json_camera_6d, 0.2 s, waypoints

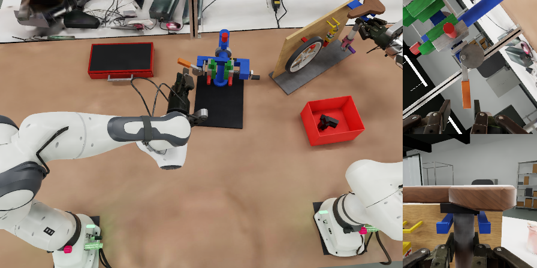R 701 -504 1331, -58 -74 36, 82 -54 21, 28. L -67 -216 1088, 7 -91 41, -58 30 76, 36. Camera 1267, -1 -41 -91
{"right": {"position": [0.701, -0.504, 1.331], "rotation": [-0.035, -0.414, -0.909, 0.817, -0.536, 0.213], "gripper": 0.028}, "left": {"position": [-0.067, -0.216, 1.088], "rotation": [0.809, 0.295, 0.508, -0.583, 0.297, 0.756], "gripper": 0.036}}

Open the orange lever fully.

{"right": {"position": [0.702, -0.502, 1.339], "rotation": [-0.037, -0.412, -0.910, 0.820, -0.534, 0.208], "gripper": 0.000}, "left": {"position": [-0.067, -0.217, 1.088], "rotation": [0.807, 0.300, 0.509, -0.586, 0.290, 0.757], "gripper": 0.036}}
